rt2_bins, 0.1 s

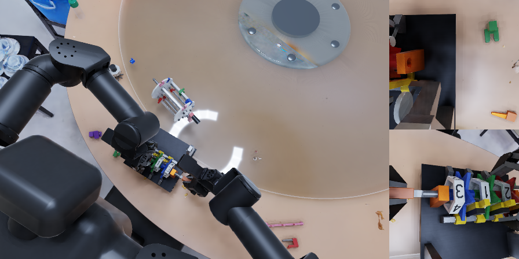R 223 -159 114, -16 47 -87, 99 1 -17, 14. L 221 24 106, 12 0 -99, 99 0 12, 83. Camera 162 -221 1010, 26 16 -95, 52 -85 0

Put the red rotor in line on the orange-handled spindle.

0 128 128 128 128 128 128 255 128 128 128 128 128 128 141
